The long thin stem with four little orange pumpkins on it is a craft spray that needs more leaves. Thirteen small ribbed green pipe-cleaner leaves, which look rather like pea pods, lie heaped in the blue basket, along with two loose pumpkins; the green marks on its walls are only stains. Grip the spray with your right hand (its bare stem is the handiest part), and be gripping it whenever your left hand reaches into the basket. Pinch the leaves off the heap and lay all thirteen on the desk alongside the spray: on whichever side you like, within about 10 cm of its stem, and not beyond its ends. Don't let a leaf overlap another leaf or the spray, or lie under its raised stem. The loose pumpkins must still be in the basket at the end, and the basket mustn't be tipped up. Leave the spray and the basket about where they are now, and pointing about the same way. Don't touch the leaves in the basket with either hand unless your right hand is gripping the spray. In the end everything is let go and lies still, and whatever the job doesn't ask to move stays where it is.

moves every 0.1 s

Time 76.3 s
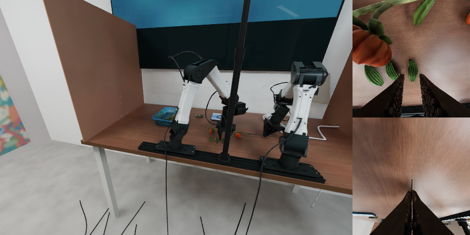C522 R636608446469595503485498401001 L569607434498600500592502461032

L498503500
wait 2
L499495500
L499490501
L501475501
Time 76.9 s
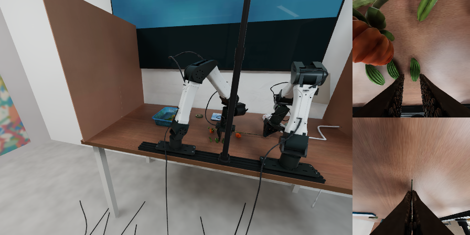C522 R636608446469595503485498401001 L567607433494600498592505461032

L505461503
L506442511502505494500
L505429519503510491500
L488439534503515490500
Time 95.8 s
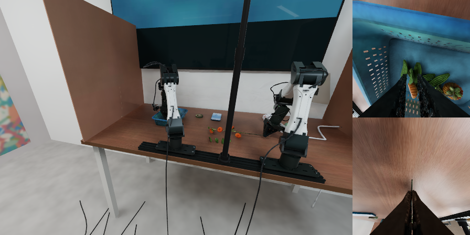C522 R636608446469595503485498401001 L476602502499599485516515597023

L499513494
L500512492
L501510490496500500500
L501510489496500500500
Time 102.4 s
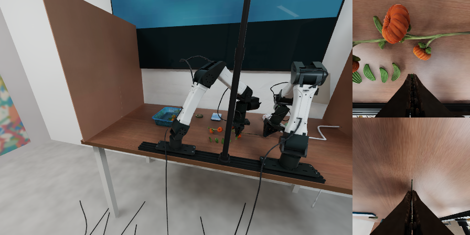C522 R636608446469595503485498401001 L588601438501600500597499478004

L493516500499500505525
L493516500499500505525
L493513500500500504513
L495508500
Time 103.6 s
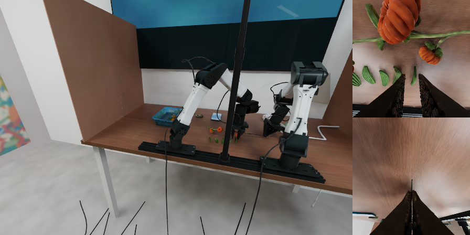C522 R636608446469595503485498401001 L586605438496600500597504477028

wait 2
L500493500
L500487500
L501472501500499499500
L502456503
L494442514501490495500
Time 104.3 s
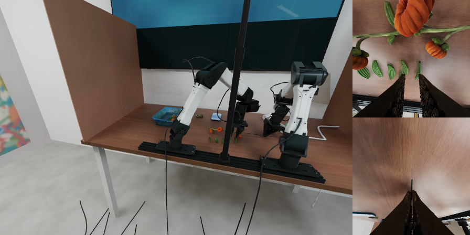C522 R636608446469595503485498401001 L583601437490599498597509477028

L483433523502481492500
L464443537503474491500
L452460546504470492500
L436479545502469496500
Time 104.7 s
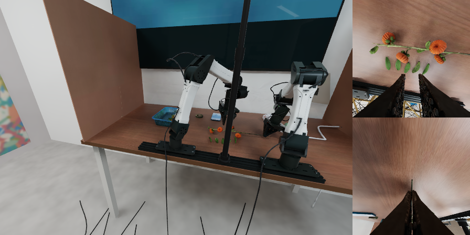C522 R636608446469595503485498401001 L570586449495600499600505502028

L430490543500469498500
L430492543501470498500
L432491543502471497500
L433491542502472497500
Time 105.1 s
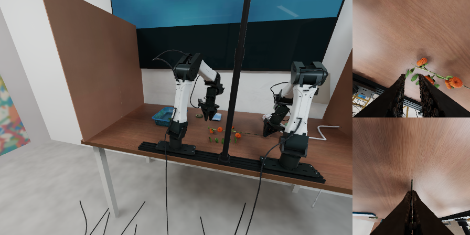C522 R636608446469595503485498401001 L546586464495600496593506537028

L432491542502473497500
L432492542502473498500
L432492542503474498500
L433492543503475498500
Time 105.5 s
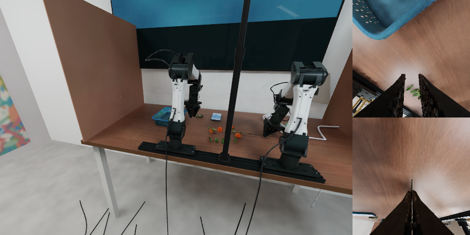C522 R636608446469595503485498401001 L521586477497600495575505566028

L434492547503475498500
L435493548502475499500
L435493547502475499500
L439498543502476499500
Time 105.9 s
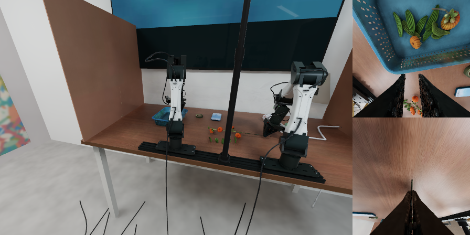C522 R636608446469595503485498401001 L499586493499600496553504585028

L442502539502477500500
L456514529502481500500
L467524522501483500500
L480527514501489500500
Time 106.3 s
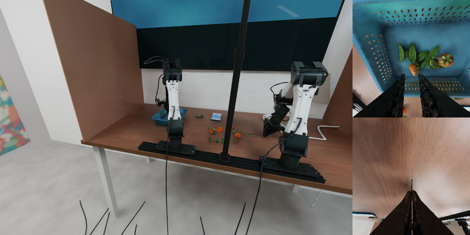C522 R636608446469595503485498401001 L485594501500600495536504593028

L487526510501493500500
L492518505502495500500
L494515497500496499500
L495510494498497499500
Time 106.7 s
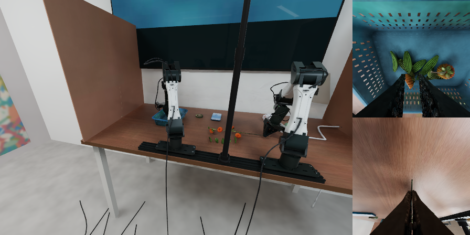C522 R636608446469595503485498401001 L483599504500600498534502594028

L495506495498497499500
L496503496499497499500
L496502496499497499500
L496501496499497499500
L496501497499497499500
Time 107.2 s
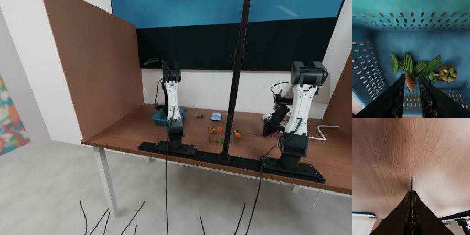C522 R636608446469595503485498401001 L483600504500600497533503594028

L497501497
L499501498
hold
hold
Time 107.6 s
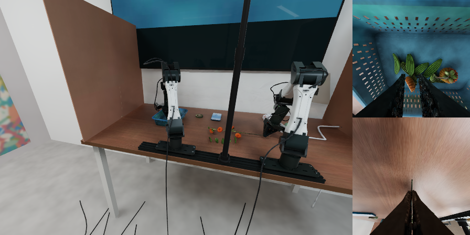C522 R636608446469595503485498401001 L482600504500600497532503595028

hold
L499504499500497500500
L497507498500494500500
L497509497500495500500
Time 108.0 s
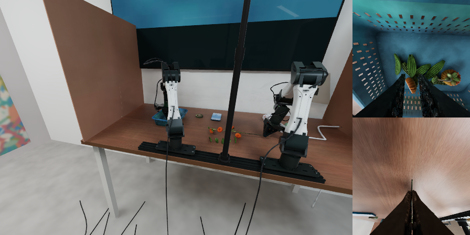C522 R636608446469595503485498401001 L481602503500600496529503596028

L498509499500496500500
L499509500
L500508501
L500508500
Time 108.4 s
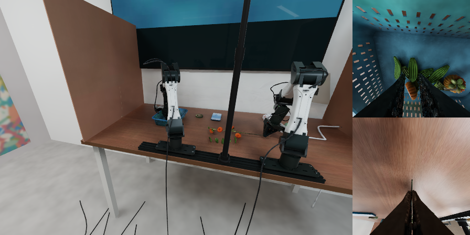C522 R636608446469595503485498401001 L481605502500600496526503596028

L500508500
L500505500
L500503500
hold
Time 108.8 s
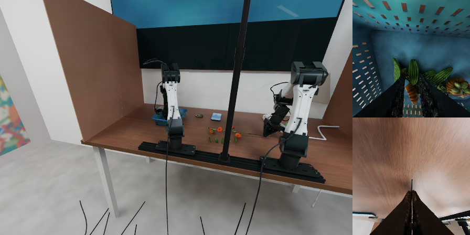C522 R636608446469595503485498401001 L481606502500600496526504597028

hold
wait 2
L500500501500501500495
L500500501500501500495
L500500501500501500494
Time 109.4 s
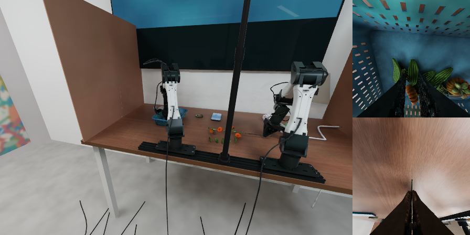C522 R636608446469595503485498401001 L481607502500600496526504597023

L500500501500500500494
L500500501500500500494
L500500501501500500494
L500495503501500500494
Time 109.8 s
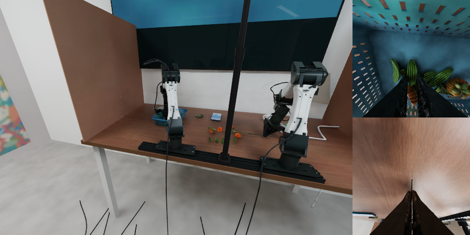C522 R636608446469595503485498401001 L481607502500600496526504597018

L499491503500500500494
L499482504501500500495
L499473507502500500507
L499461508503506500500
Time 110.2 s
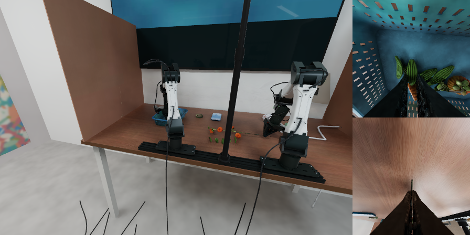C522 R636608446469595503485498401001 L481604501501600492526507596017

L499451509505511500500
L507442508506521500500
L514433507508528500500
L531440504510533500500
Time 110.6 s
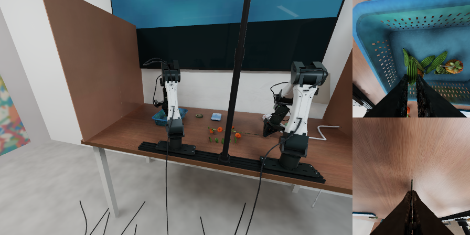C522 R636608446469595503485498401001 L482592499501599489542509590017

L547453501510536499500
L550467497507533499500
L543478492504528499500
L526485492503518499500
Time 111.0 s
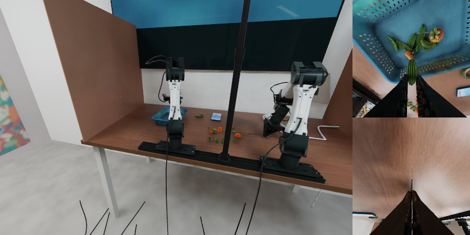C522 R636608446469595503485498401001 L496585500499600495568505574017

L515487494503511499500
L508487496503506499500
L507486497504504499500
L507486498504503499500
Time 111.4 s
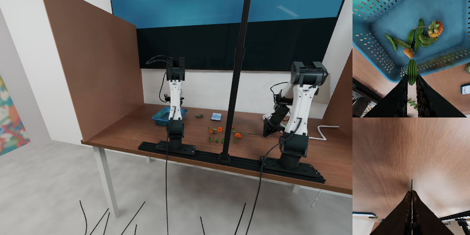C522 R636608446469595503485498401001 L497585499499600494571505570017

L507486498504503499500
L506488499503502500500
L504494499
L502499499
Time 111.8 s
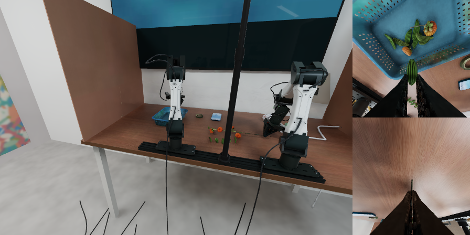C522 R636608446469595503485498401001 L499581499499600498573502569017

hold
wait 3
L510500493500503500500
L520501486500505500500
L537501474500509500500
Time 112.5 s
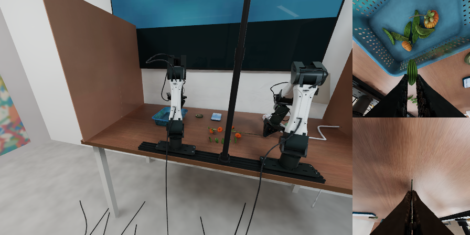C522 R636608446469595503485498401001 L503582495498600495576504565017

L546499467501511499500
L555499462502513499500
L558500460502513499500
L560502458501513500500
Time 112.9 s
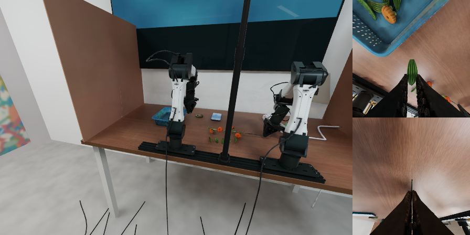C522 R636608446469595503485498401001 L523582481497600497588504548017

L560503457501512500500
L560504457501511500500
L560503457501510499500
L560503458501510499500
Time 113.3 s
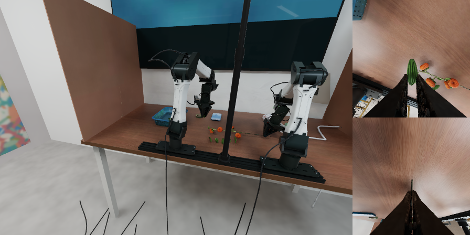C522 R636608446469595503485498401001 L545582465497600497596504529017

L560503458500510499500
L561504458500510499500
L564504461500510499500
L567505462500510500500
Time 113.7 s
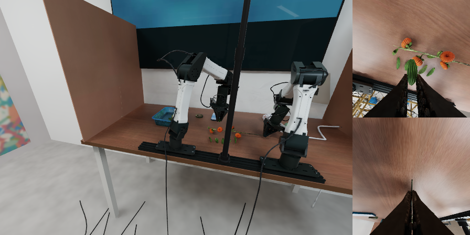C522 R636608446469595503485498401001 L566582449497600499599503511017

L567506462500511500500
L563510463500510500500
L559513465500510501500
L547526473500509501500
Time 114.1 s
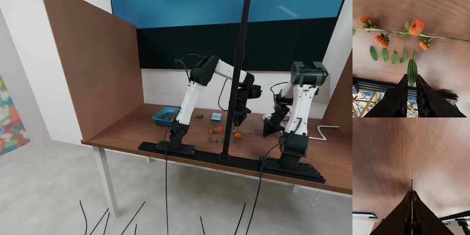C522 R636608446469595503485498401001 L586585435498600499600502494017

L537537480500508501500
L523544490500506501500
L515544496500505501500
L506540500500503502500
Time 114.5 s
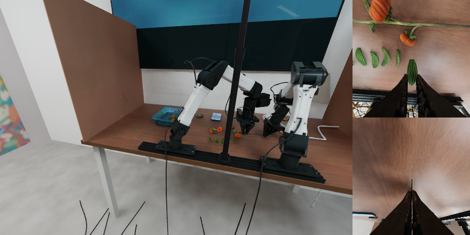C522 R636608446469595503485498401001 L595595431500600500599500487017

L497540500499502504500
L495535500499501505500
L495528500499501504500
L496521500500501504500
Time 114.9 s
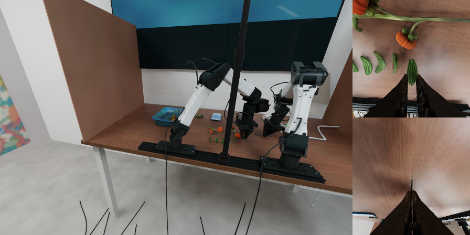C522 R636608446469595503485498401001 L595601431500600500599500486017

L496518501500501504500
L496516501500501504500
L496516501500500503500
L497516501500500503514
